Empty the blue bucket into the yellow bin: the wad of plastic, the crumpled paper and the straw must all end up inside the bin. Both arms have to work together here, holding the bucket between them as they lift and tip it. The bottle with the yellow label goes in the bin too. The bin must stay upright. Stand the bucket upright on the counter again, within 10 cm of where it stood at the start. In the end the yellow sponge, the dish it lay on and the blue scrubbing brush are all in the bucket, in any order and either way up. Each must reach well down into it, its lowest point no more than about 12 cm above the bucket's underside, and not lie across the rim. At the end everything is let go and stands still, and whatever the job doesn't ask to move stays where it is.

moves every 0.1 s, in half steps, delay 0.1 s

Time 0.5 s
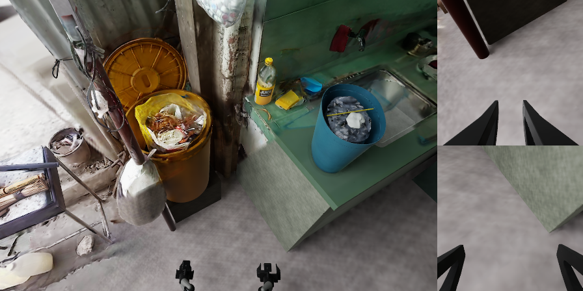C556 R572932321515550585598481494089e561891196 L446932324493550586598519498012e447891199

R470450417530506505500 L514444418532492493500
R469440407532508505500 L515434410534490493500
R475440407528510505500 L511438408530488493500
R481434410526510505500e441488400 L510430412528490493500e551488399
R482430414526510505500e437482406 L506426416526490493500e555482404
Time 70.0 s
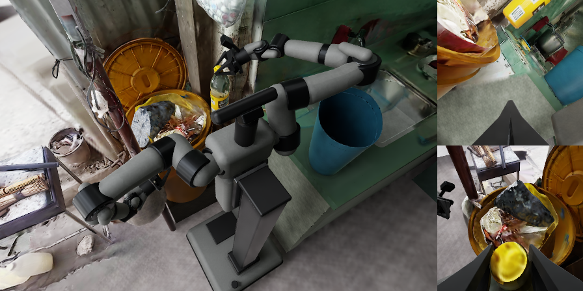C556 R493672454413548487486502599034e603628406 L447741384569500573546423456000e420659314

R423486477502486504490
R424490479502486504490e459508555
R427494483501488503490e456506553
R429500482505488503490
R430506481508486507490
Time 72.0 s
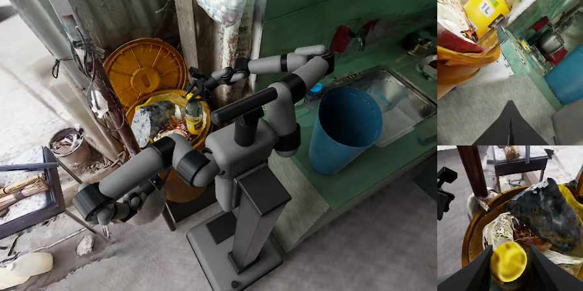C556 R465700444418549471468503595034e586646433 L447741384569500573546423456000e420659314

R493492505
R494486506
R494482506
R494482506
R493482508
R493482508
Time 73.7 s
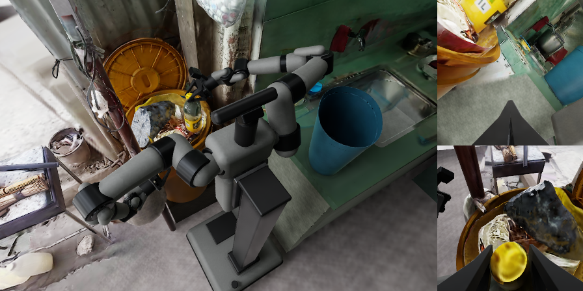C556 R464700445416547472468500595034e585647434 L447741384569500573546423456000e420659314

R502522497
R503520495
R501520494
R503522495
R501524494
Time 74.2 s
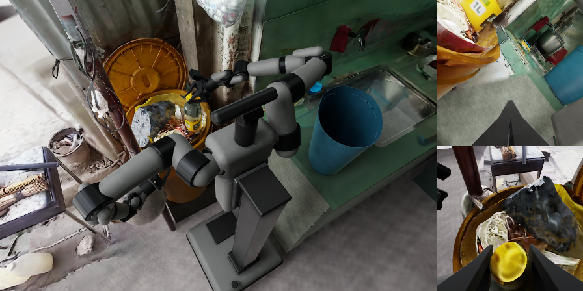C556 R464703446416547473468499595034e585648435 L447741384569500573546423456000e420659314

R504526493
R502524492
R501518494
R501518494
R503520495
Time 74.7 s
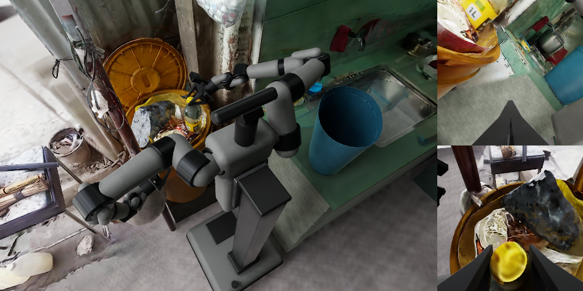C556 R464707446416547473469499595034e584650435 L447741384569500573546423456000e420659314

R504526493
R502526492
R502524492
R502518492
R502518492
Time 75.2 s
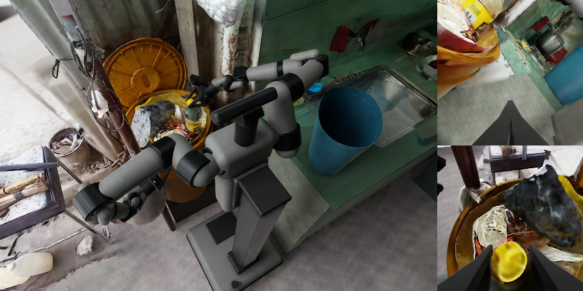C556 R464711446416547473469499595034e584652436 L447741384569500573546423456000e420659314

R501522494
R502524492
R502524492
R502524492
R502518492
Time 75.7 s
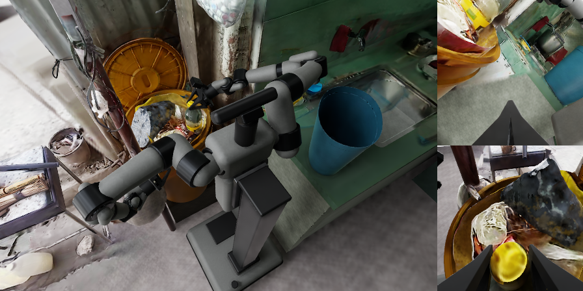C556 R464714446416547473469499595034e583654437 L447741384569500573546423456000e420659314

R503520490
R502520492
R502524492
R502524492
R502524489
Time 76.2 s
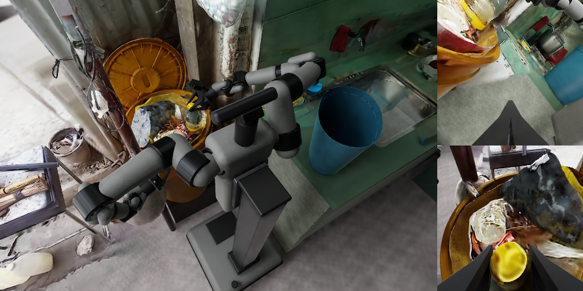C556 R464717446416547473469499595034e582656437 L447741384569500573546423456000e420659314

R503518490
R503518490
R502520492
R502524492
R502524489
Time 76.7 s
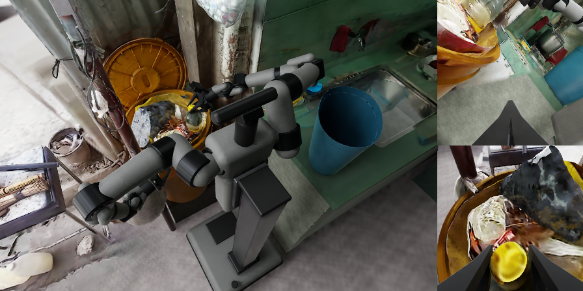C556 R464720447416547473469499595034e582658438 L447741384569500573546423456000e420659314

R502524489
R502518489
R503518490
R502520489
R502524489
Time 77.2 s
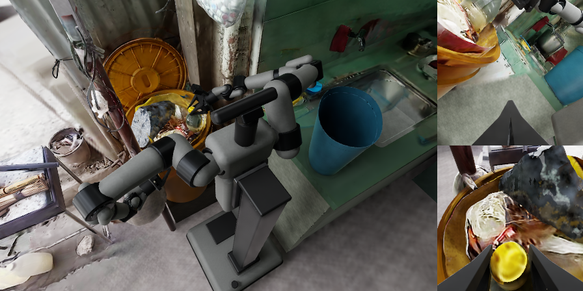C556 R464724447416547473469499595034e581660438 L447741384569500573546423456000e420659314

R503524488
R503522488496500500490
R502518489
R502520489
R502520489
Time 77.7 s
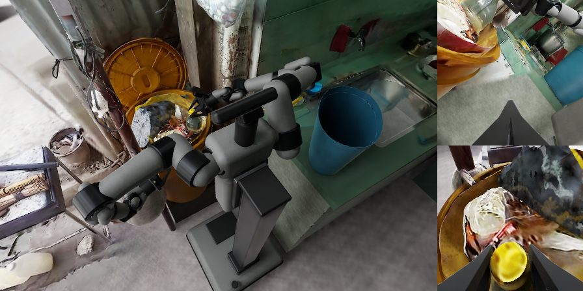C556 R464727446416547473469500595034e581662439 L447741384569500573546423456000e420659314

R502522489
R502522489
R503522488
R503518488
R503518488
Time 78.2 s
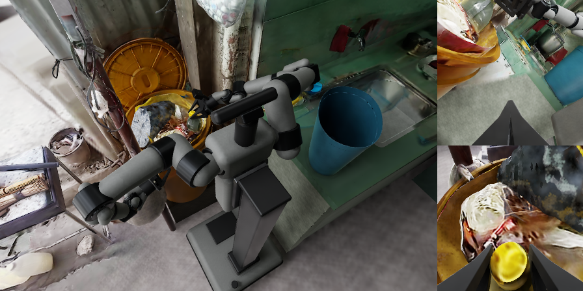C556 R464731447416547473469500595034e580664439 L447741384569500573546423456000e420659314

R502520489
R502522489
R503524488
R503522488
R503518488
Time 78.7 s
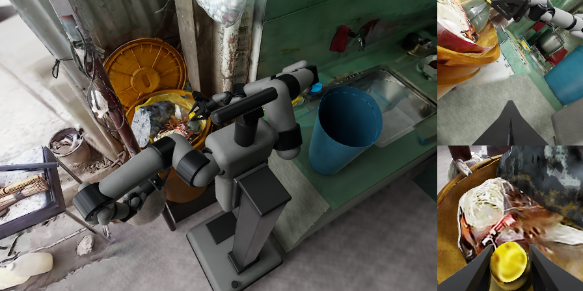C556 R464733447416547473469499595034e579666439 L447741384569500573546423456000e420659314

R504522489
R504526489
R504530489
R508536491496500495490
R500500500500500500490
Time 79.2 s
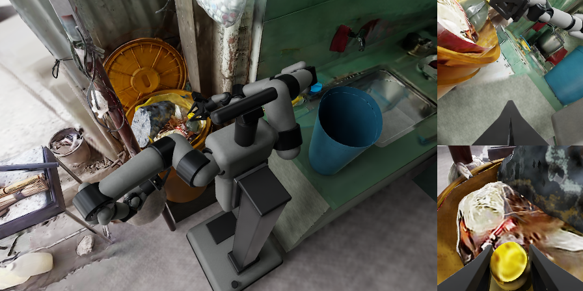C556 R463733446415545472468498595034e578667439 L447741384569500573546423456000e419659314

R500500500
R503504499
R504508500
R504510498
R504510498
R505508496498500499540
R505508496498500499540
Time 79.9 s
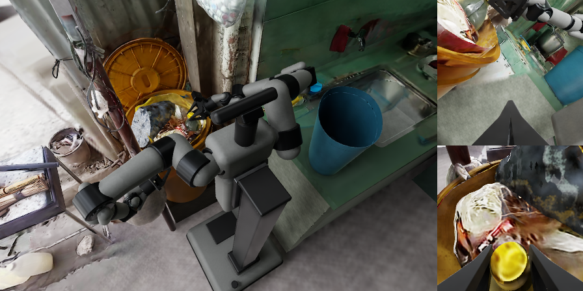C556 R462733447414544473469498595036e578668440 L447741384569500573546423456000e419659315

R505510496499500497540
R506512494498500496532
R506508494498500496517
R503504495498500499508
R504504498
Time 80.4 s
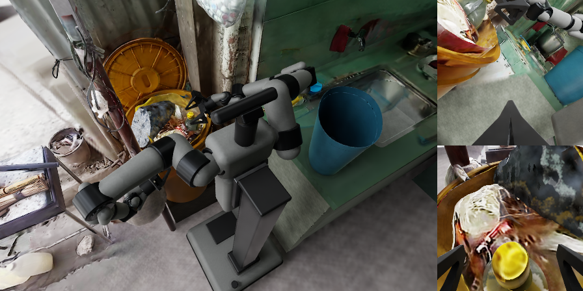C556 R462733448414544473469497595089e579667439 L447741384569500573546423456000e419659315

R504504498
R503502499
R515476502
R527448506
R551428508506494501500
R567420511512488503500
R575456497519482507500
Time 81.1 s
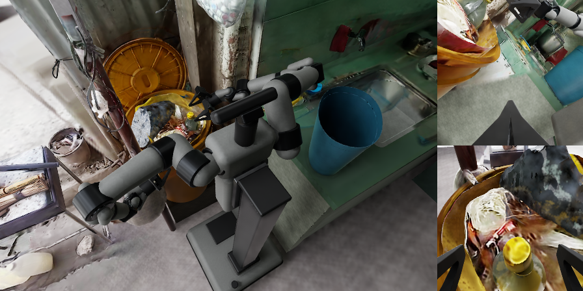C556 R469724447415544471466496594089e583661437 L447741384568500573546423456000e420659314

R574494487525476510500
R548510484515482506500
R545520482513484505500
R554524478523476509500
R546524485514484504500
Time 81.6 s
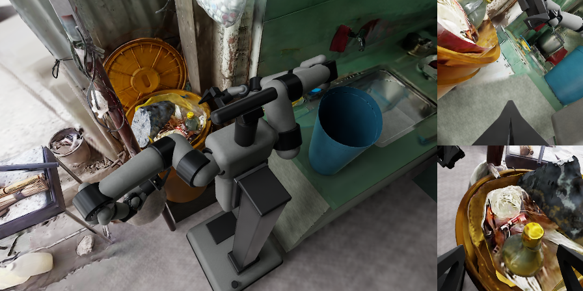C556 R482722443417543464451476584089e591655432 L447741384569500573546423456000e419659314

R547526490515486502500
R556524486522478506500
R548522493517484503500
R551520504516488500500
R561512507522482501500
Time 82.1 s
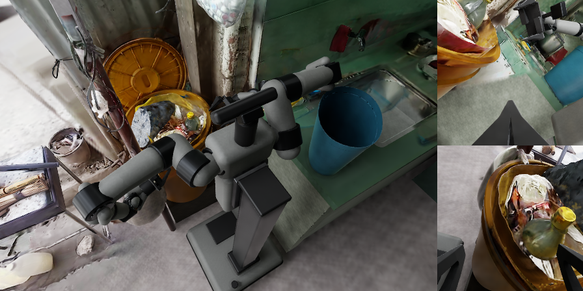C556 R494728440422547458440463570089e594654429 L447741384569500573546423456000e419659314

R556514511520488498500
R555510520521490496500
R562502524524486498500
R564502530524488498500
R563502534524490495500
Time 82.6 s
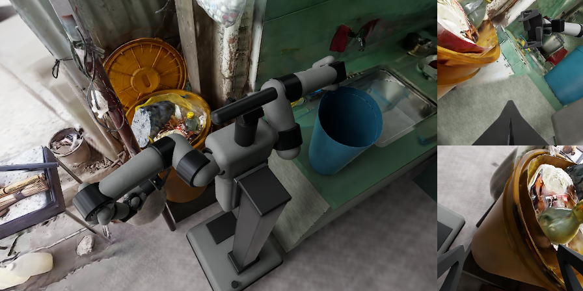C556 R509732442429556457430453554089e596652427 L447741384569500573546423456000e420659314

R563498534525490493500
R568496539526492492500
R567492541524492491500
R564488546524492491500
R565488547526494492500
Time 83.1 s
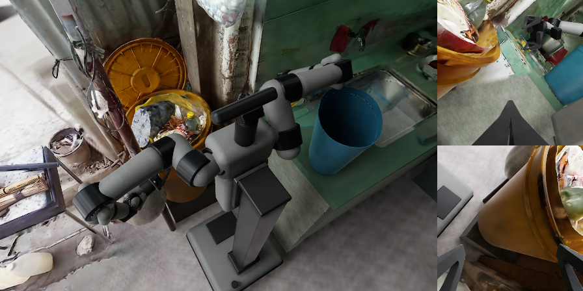C556 R525734449437568463423449538089e599647424 L447741384569500573546423456000e420659314

R546488533517496494500
R546488533516496493500
R552486542519494490500
R563484550525494489500
R545486535518496492500
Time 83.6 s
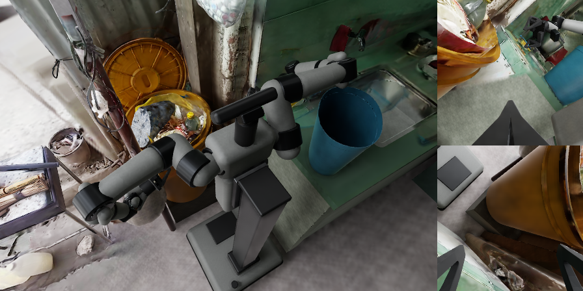C556 R538733458444578473417450526089e600643421 L447741384569500573546423456000e420659315

R544486532516496493500
R553484540518496489500
R568482551521496487500
R546484536516496493500
R544484532516496493500
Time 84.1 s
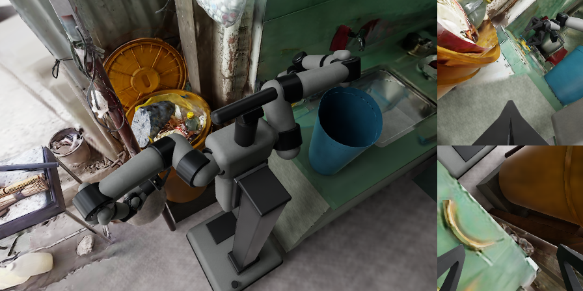C556 R551732467452586483412454516089e601640419 L447741384569500573546423456000e420659315

R552484537518494489500
R564480549522496485500
R545482535515498490500
R543480534515498490500
R554480543517496487500
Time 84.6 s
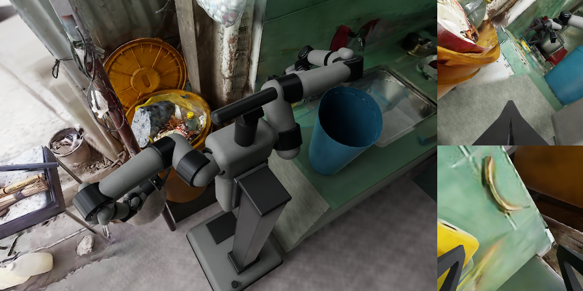C556 R562730474460592493408461506089e602638417 L447741384569500573546423456000e420659315

R566476550521496484500
R545480535515498490500
R541480533513498489500
R553478544517496487500
R564474553521496484500
